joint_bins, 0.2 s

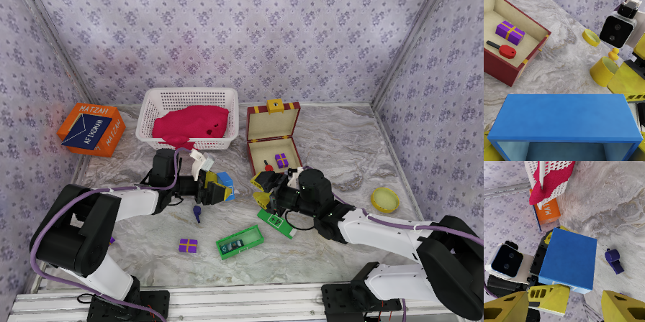R joints 38 75 26 28 -19 92, 265 -33 159, 51 79 -34, -32 -19 -93, 49. L joints -21 93 37 23 57 -5, 293 57 128, 16 -94 -32, -78 -32 54, 69. Camera -122 35 848, 57 -4 -82, -4 -100 2

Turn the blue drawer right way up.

121 81 128 53 155 104 131 119 133 155 63 101 87 157
